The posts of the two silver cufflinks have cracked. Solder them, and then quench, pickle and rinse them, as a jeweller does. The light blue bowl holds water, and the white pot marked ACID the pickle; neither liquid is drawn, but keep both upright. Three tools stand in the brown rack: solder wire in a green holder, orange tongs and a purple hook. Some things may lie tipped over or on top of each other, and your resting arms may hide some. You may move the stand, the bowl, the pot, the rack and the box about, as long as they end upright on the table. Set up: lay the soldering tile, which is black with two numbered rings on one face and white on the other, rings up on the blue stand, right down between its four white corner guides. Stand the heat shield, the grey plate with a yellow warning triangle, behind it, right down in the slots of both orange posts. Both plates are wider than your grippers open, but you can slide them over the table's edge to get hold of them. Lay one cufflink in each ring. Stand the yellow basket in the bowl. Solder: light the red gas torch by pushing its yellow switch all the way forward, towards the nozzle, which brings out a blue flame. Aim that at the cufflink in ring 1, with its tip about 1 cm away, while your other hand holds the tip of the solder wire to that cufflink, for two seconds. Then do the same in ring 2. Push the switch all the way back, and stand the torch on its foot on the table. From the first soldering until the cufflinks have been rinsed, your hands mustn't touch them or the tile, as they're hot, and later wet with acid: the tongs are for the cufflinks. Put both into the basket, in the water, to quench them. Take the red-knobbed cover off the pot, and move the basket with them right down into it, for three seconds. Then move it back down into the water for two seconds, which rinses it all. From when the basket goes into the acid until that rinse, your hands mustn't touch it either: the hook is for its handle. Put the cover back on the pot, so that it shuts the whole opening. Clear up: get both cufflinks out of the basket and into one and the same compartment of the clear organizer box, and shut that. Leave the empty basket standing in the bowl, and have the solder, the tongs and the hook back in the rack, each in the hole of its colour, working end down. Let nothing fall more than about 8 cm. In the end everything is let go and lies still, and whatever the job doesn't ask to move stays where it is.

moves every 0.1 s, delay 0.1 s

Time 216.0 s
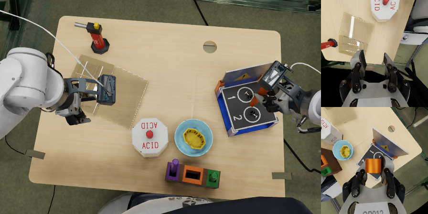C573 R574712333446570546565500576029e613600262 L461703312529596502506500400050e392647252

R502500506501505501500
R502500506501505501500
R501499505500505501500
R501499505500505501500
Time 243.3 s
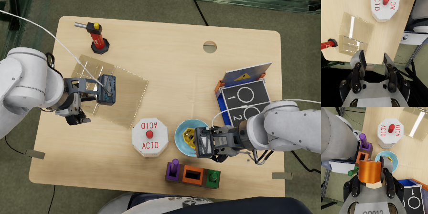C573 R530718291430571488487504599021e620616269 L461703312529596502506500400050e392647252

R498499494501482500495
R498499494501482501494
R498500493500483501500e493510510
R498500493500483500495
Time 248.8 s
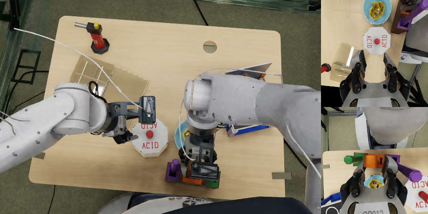C573 R531730275495573431401503510045e574623287 L492719305551586504507501400050e397660256

R504489511 L508505497
R504489510 L502502499
R504491510
R503492508
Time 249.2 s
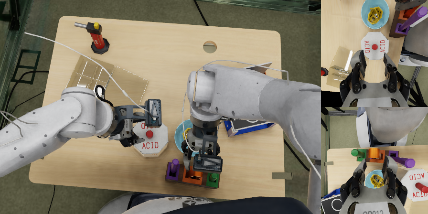C573 R533726279495573432401503510045e575621287 L496721304552585504507500400050e398663256

R503493507
R503494506
R502495506
R502494506
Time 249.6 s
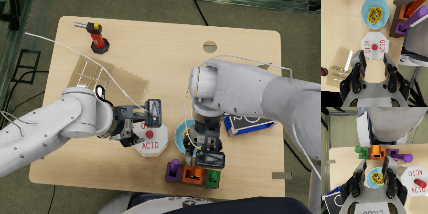C573 R534724281495573432401503510045e575620286 L496721304552585504507500400050e398663256

R502494505
R502497504
R501498502
hold
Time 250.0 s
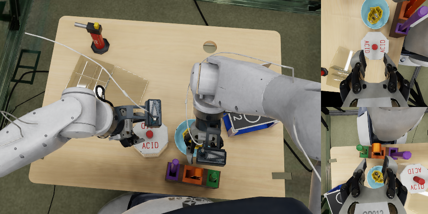C573 R534723282495573432401503510045e575619286 L496721304552585504507500400050e399663256

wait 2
L505508500
L509515500
L510516498
L507513499
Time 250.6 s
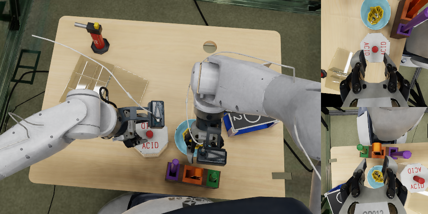C573 R535723282495573432401503511045e575619286 L498725304552585504507500400050e400665257

L506510499
L505508500
L505507500
L504507500
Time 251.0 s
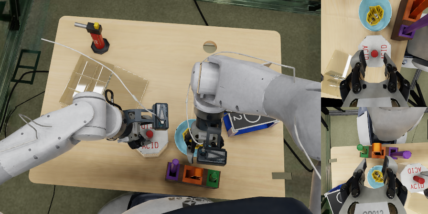C573 R535722282495573432401503511045e576619286 L500729304552585504507500400050e402668258

L504506499
L504506500
L503504500
L501502500
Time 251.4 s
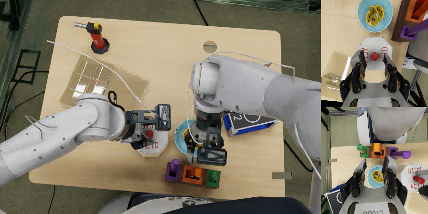C573 R535722282495573432401503511045e576619286 L502731304552585504507500400050e403670258

hold
L500500500500500500460
L500500500500500500460
L500500500500500500463
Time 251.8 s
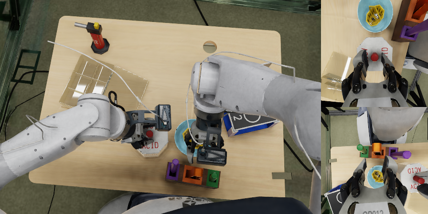C573 R535722282495573432401503511045e576619286 L502732304552585504507500400029e403670259

L500500500500500500479
L500500500500500500479
L500500500500500500479
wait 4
L500485500
L500470500
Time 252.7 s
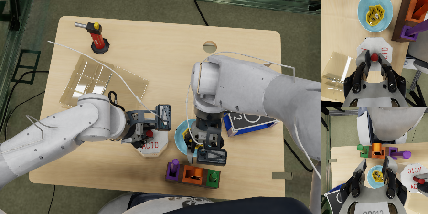C573 R535722282495573432401503511045e576619286 L502731304552585503507499400021e403670259

L501473503
R497488501 L486483505
R495475501501501500500 L471488504
R494473503 L468489506
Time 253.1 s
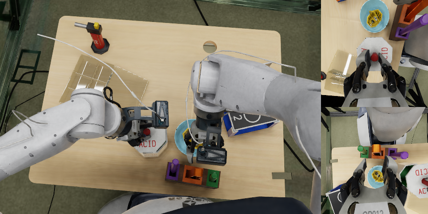C573 R534719282494573432401503511045e575617285 L498723304552585503507499400021e400665258

R488480504504501500494 L468492504
R480486505506501501494 L466494504
R477488505506501501500 L464496505
R476497505506501500495 L464496505
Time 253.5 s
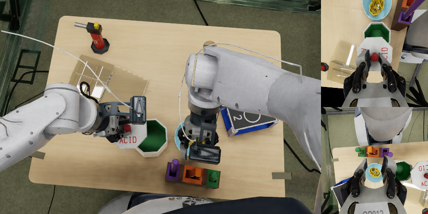C573 R528711284492576436401501514041e575612282 L485720306552585503507500400021e394657251

R474505506506501500500 L463496505
R474508506506502501500 L463497505
R485506503504501501500 L462497505
R496503501 L462496505
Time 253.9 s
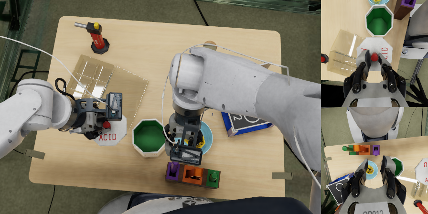C573 R518712286490581443401499517037e571611282 L470719307553585503507500400021e390648245

L465496506
L478497504
L483498503
Re494499498 L483498502
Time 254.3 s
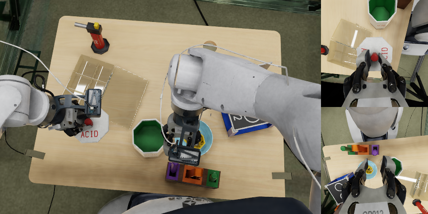C573 R518712286490582443401499517037e570611282 L459718309552585504507500400021e388643241

Re493498498 L481498503
L486497502
L489498502
L491498502
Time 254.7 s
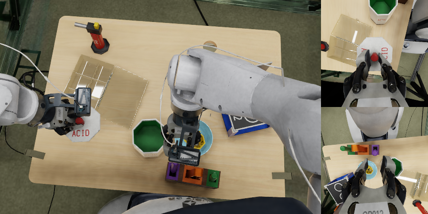C573 R518713286490582443401499516037e569611281 L453718309552585504507500400021e388640239

L492498502
L493498502
L493498501
L492498501
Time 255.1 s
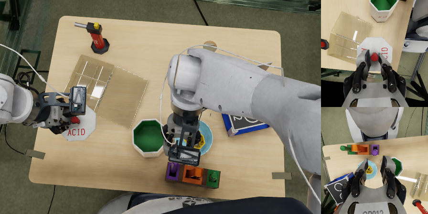C573 R518713286490582443401499516037e569611281 L450717310552585504507500400021e388639239

L494498501
L497499501
hold
hold
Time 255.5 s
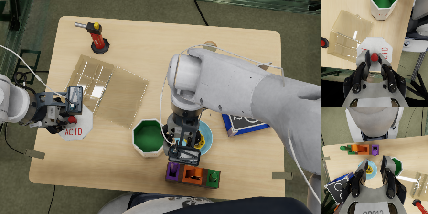C573 R518713286490582443401499516037e569611281 L448717310552585504507500400021e388639238

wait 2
R499508494
R498514489
R498516485
R498513487
R499511490
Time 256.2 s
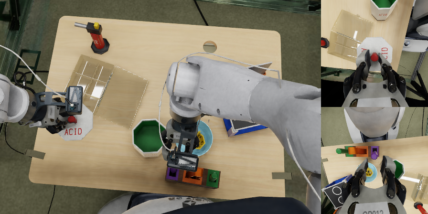C573 R517717283490582444401499517037e569612282 L448717310552585504507500400021e388639238

R499509492
R499507493
R499507493
R499507493
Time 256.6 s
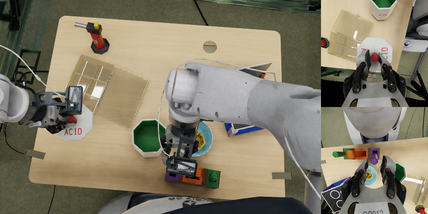C573 R517721281490582444401499517037e569614282 L448717310552585504507500400021e388639238

R499506493
R499506494
R500504495
R500502496
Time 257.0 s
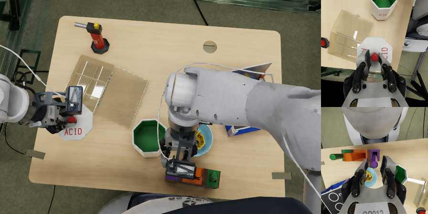C573 R516723280490582444401499517037e568614283 L448717310552585504507500400021e388639238

R500501498
R500501499499499501464
R500501499499499501464
R500501499500500500478
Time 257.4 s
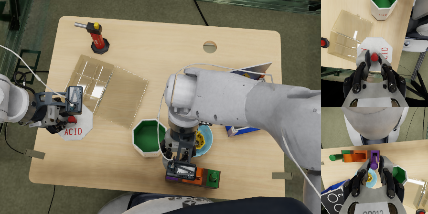C573 R516723279490581443401499516020e568615283 L448717310552585504507500400021e388639238

R500501499500500500483
R500501499500500500483
R500501499500500500483
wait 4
R500486499
R500472500
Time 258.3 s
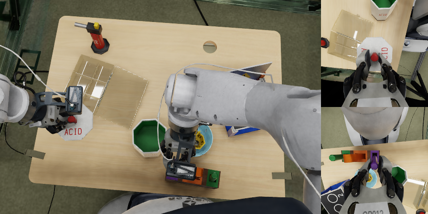C573 R516722279490581443401499516018e569614283 L448717310552585504507500400021e388639238

R500463501
R500464501
R500461502
R500458502
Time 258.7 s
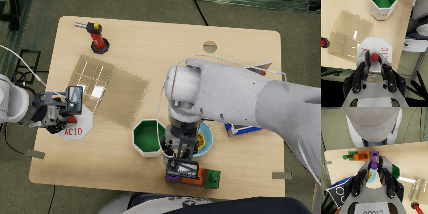C573 R516709279490581442401499516018e571606279 L448717310552585504507500400021e388639238

R503475511501509499490
R506492520501517499490
R510502523501519498490e504494495
R510504523501519498490e498493494
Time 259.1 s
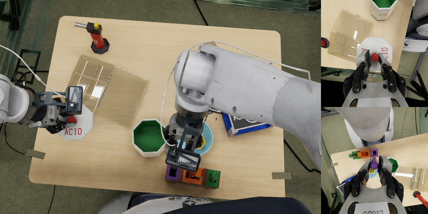C573 R517700284481581445405499531018e574601275 L448717310552585504507500400021e388639238

R512506524501518497490
R511506523501518497490
R509505522501519498490
R509505521501519498490e496495495
